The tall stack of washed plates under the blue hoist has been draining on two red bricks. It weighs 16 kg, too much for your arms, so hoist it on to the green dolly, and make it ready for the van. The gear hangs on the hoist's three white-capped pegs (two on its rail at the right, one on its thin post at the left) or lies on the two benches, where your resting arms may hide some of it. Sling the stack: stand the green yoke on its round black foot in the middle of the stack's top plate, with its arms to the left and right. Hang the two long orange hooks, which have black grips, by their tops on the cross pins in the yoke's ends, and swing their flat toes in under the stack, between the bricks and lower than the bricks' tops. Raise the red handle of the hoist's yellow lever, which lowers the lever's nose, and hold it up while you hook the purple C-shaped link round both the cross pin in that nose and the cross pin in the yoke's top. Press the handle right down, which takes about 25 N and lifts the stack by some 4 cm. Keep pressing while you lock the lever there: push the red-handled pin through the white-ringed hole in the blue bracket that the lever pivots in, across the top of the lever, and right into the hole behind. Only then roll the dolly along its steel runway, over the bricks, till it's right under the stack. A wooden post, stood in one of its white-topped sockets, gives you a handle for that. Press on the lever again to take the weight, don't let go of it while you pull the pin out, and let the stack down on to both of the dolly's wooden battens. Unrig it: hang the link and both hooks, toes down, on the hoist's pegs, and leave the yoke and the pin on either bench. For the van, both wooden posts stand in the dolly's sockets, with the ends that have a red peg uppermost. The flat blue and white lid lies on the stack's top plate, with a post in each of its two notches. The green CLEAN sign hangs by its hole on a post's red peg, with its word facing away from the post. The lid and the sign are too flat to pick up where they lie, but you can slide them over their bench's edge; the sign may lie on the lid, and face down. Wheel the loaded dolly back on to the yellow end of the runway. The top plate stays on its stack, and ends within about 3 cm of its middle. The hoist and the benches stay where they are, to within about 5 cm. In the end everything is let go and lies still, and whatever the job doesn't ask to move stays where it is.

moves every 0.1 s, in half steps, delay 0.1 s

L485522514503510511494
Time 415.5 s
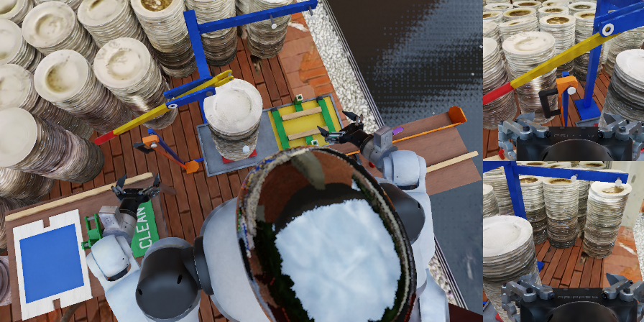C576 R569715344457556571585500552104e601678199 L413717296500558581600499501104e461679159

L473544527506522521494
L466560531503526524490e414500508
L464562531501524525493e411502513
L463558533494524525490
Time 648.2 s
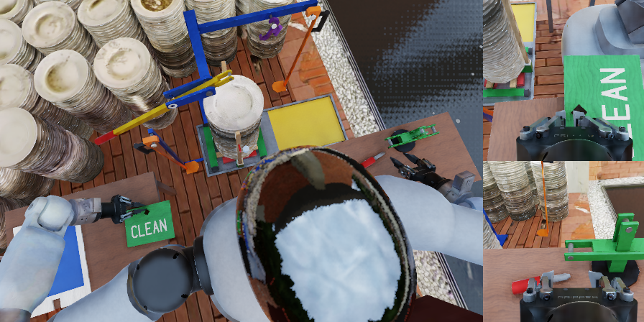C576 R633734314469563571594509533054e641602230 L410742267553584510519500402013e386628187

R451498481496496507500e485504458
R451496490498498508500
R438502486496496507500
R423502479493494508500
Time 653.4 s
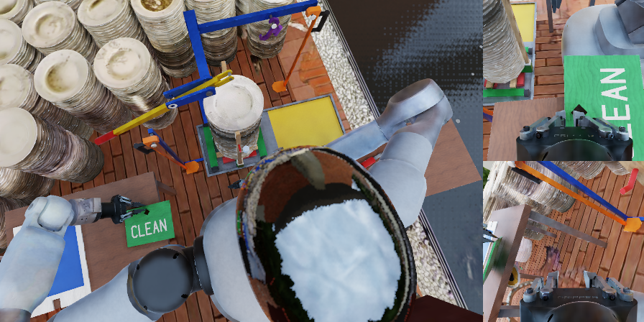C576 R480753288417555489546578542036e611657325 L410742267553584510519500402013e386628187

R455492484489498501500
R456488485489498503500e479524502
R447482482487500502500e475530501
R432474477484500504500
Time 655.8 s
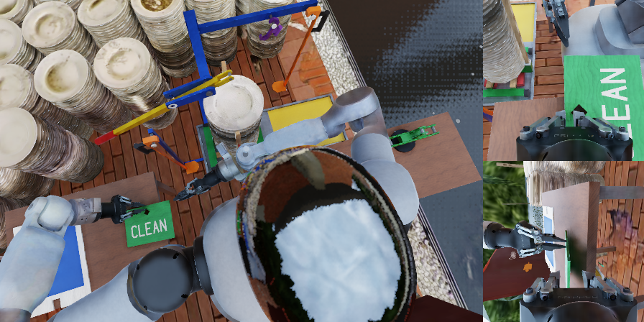C576 R437733273415528455528596507034e581675330 L410742267553584510519500402013e386628187

hold
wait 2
R482506490498498499500
R467512484
R466512481
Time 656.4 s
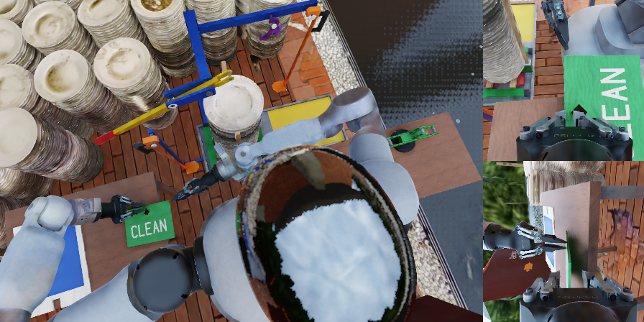C576 R433734271416528454528596506034e578676330 L410742267553584510519500402013e386628187

R481512492
R485508495
R483508495
R482506490498502499500e489518488
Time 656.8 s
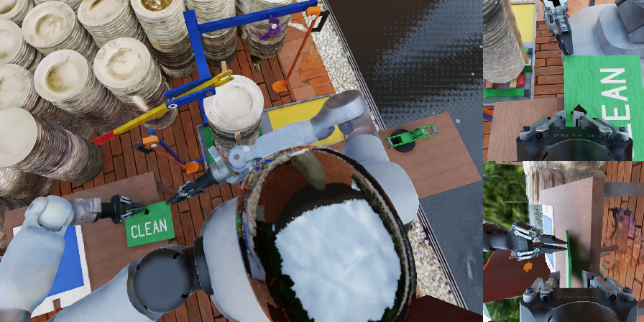C576 R430735269416528454528596506034e574679329 L410742267553584510519500402013e386628187

R487508494e493518488
R489508495
R489506495
R489504495
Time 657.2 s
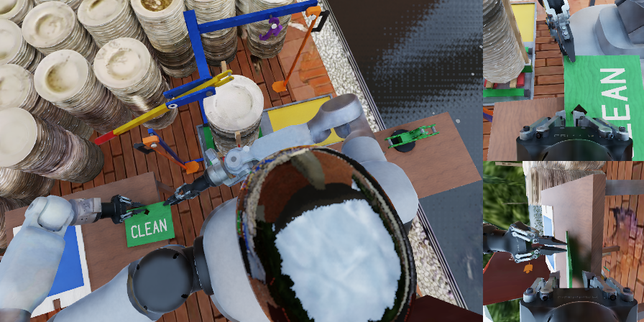C576 R427736268416528454529596505034e572681328 L410742267553584510519500402013e386628187

R489506495
R490506497
R496504499500500500466
R499502502500500500466
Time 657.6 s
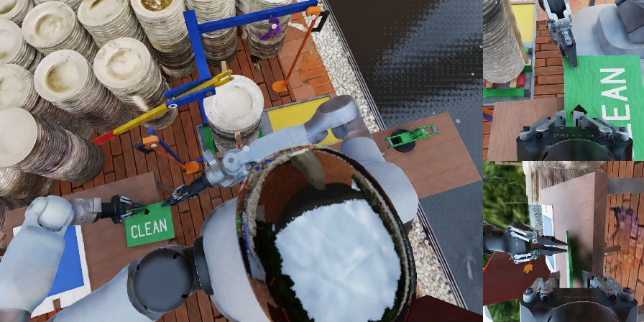C576 R426737267416528454529596505024e570682327 L410742267553584510519500402013e386628187

R500502500500500500477
hold
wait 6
L500500500500500500514
L500500500500500500514
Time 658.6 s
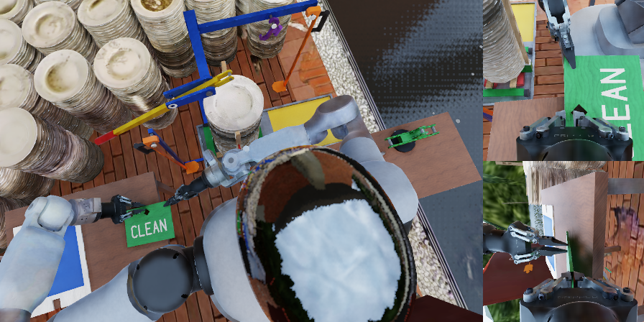C576 R426737267416528454529596505005e570682327 L410742267553584510519500402014e386628187

L500500500500500500512
hold
hold
hold
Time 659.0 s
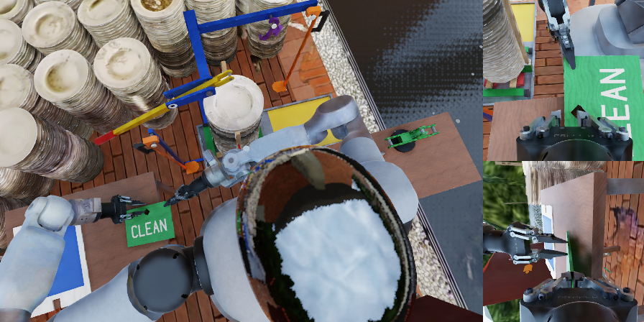C576 R426737267416528454529596505005e570682327 L410742267553584510519500402026e387628186

hold
L482476497
L465452492
R510494503 L443466483502498507506
R521490506 L435490472501498511506
R529488509 L434500462498496512505
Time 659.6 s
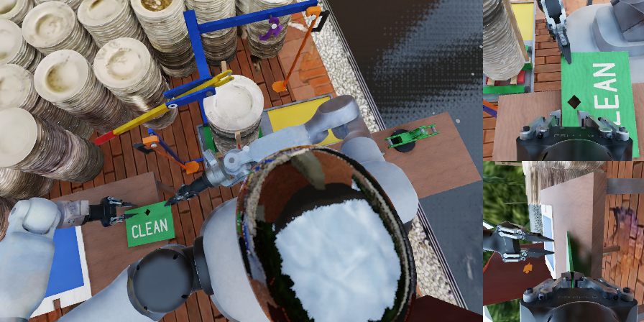C576 R428737268416528454529596505005e572681327 L401736263550586509518500402030e389628182

R518488503 L457500477498498508500
R522482504505498506496e530496498 L457500475498498508507
R532474512512498510496e542490498 L447502467497498511507
R540472520514500510496 L433504457496496513505
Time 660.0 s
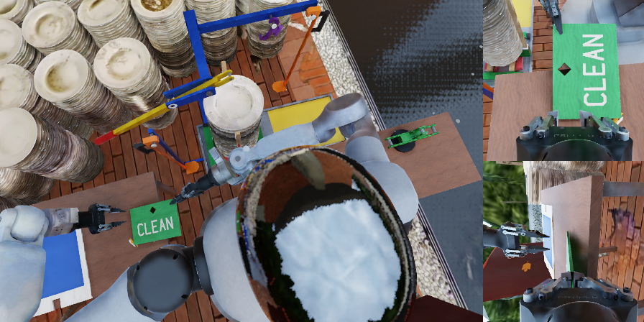C576 R433736270415529455527596510005e578679328 L391736257544589508519499402037e391628179

R524474511508500509496 L457502470500498508500e507486492
R528474512510498509496 L455502470500498508506e507486492
R539472518515498513496 L445504461497498511506
R546470528519500514496 L434504455496496513505
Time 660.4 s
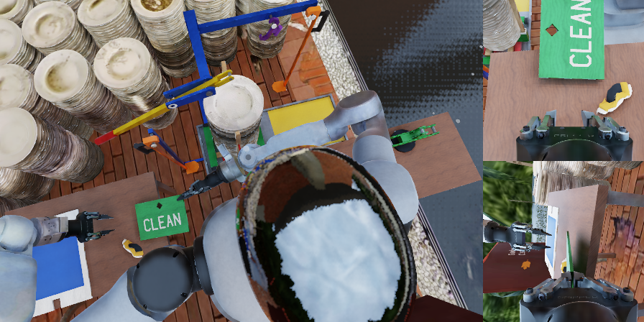C576 R440732274414527458521596519005e586676328 L381737251538592507520500402042e393626176

R529478515512500510496 L457502470498496508500
R530478513512498510496 L457502468498496508507
R538478520517498513496 L445504461497498511506
R546480528521500515496e557482484 L434504455496498513505
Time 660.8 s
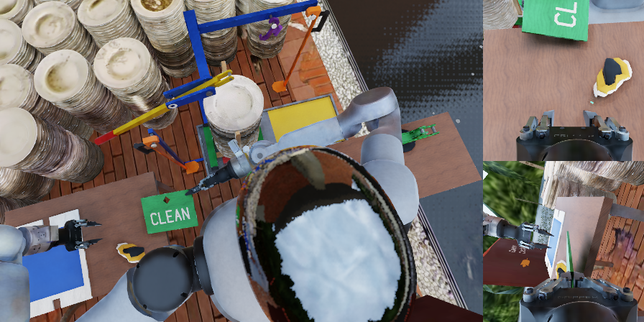C576 R448729279412525460513594531005e594671327 L371737244531595506522499402049e395626174

R529482515512500510496e540492485 L456502472498498508500
R527484514512500510496 L455502470498496508507
R534482520517498511496 L444502463498498512506
R546488528519498512496 L434502455498496514505
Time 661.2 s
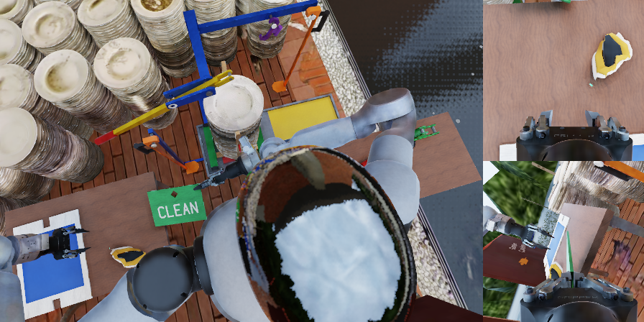C576 R455728283410524463507590542005e602668325 L361738237524597505522499403055e396626173

R528488517512498508496 L457500470498496508500
R528496517512498508496 L455502470497496510507
R535494521520496510496 L444502463497498511507
R545502530522498509496 L435502458498498514505
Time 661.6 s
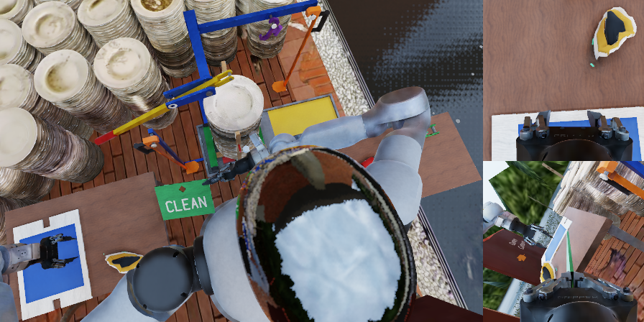C576 R463727287410523464500585553005e609664323 L351739230517598503524499403062e397626172

R527498521513500506496e529492481 L454500472499498510500
R528500517513498506496e527496481 L459500471500496508507
R535502521518498510496 L446502465498496512506
R543508532522500509496 L434504455496496513505
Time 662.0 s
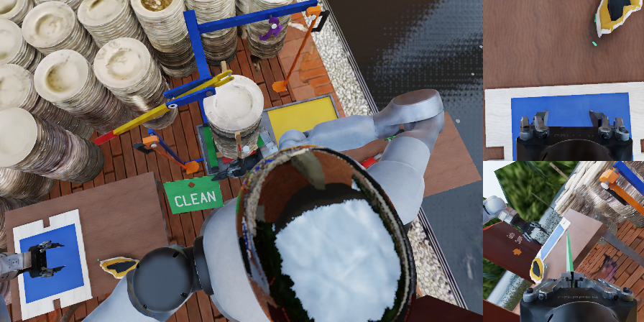C576 R470728292409523465495577563005e615661320 L341739224509600502525500403068e397626171

R528506519513498504496 L459504469497498510500
R528508517513498504496 L459504471497496510507
R533508522521498508496 L448504464497496511507
R544516528523498507496 L437504454496496513505
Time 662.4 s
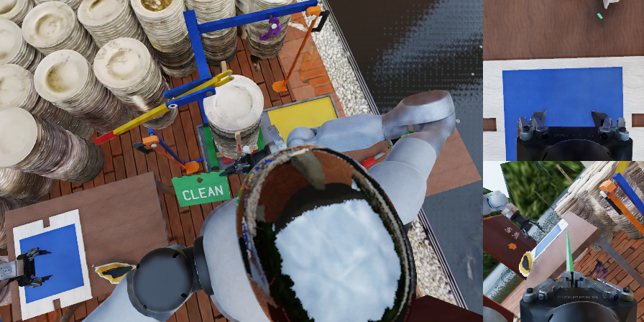C576 R477730296408523467491568573005e619659318 L331740217502600500527499404074e397627171

R528510517513498504496 L459504471497498510500
R526510518514500502496 L459506471497498510508
R533510522521498506496 L446506465497498511508
R541516529523498507496e524494476 L438508454496496513506
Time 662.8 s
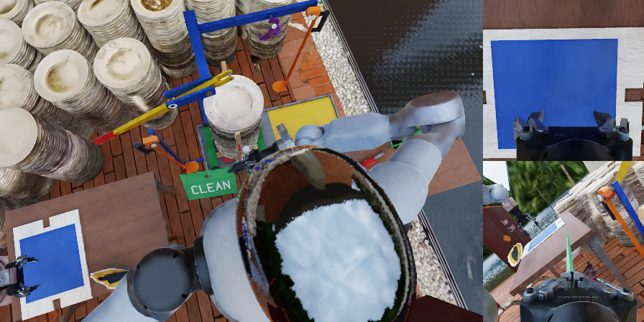C576 R483733299408525469488557581005e622657316 L321740211494600498528500404082e396627172

R525512520514500502496e518498482 L459506469498496508500
R525510520514500502496 L459508469498498508505e490492514
R531508522521498506496 L445512467497498511505e484492518
R539516528524500505496 L440514449494496515500
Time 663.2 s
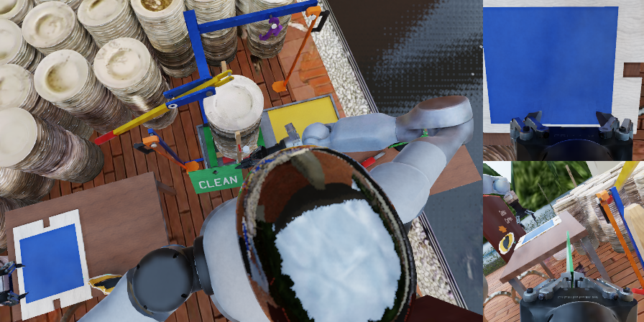C576 R490736304408526472486545588005e626655313 L311742205486599497529501404087e395627174

R526512516514500502496 L461510463495498509500
R526514516515498505496 L465522469495498509500
R535514523521496506496 L454536472496500513500
R545524530524498503496 L449542460494500515500
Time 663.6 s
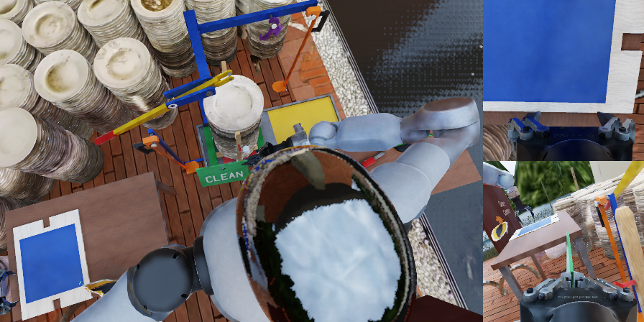C576 R496739308407527474483532593005e628654311 L301747199478597494530501405088e392628177

R526514518514500502496 L471526471495498509500
R527514521516500503496 L492508485
R536516525522498504496 L499502498e496488507
R543522532522500502496e515502477 Le493488508
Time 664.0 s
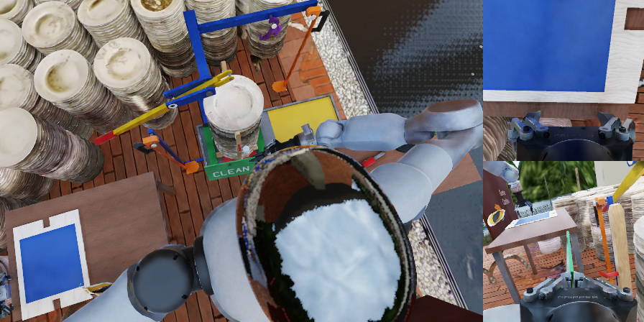C576 R503742312407528476481518596005e629653309 L298750196474596492531501405088e390628180

R523512520512500502496e512508481 L499498496
R516506515510500501496 L499498496
R516504515512498502496
R520508518512500502496
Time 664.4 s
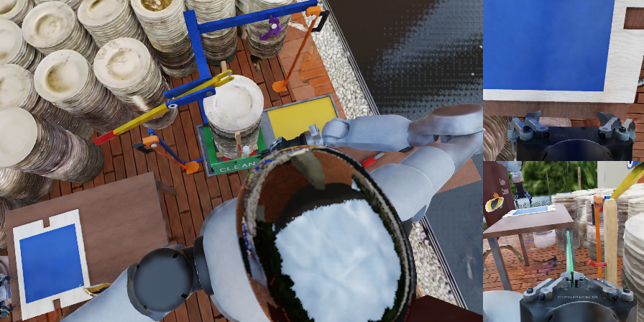C576 R508745315407529478480509598005e631654306 L298750195474596492531500405088e390627181

R514506515510500503496
R511504512508500502496
R509504511506500502496e506508485
R509502511506500502496e508510481
